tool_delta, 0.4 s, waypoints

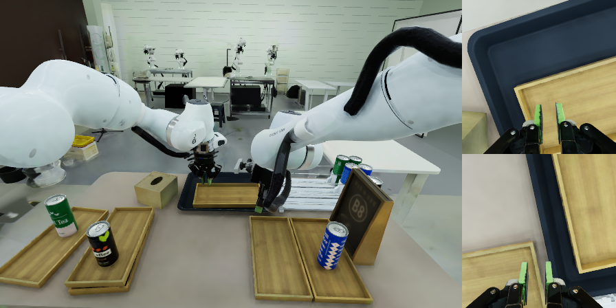R 111 495 589, -17 98 0, 21 3 98, 21. L -92 496 742, 2 99 17, 98 1 -21, 22. Camera 558, 1 44 90, 100 -2 0

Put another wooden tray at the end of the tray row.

R508564502502504472501 L499454504504504472500
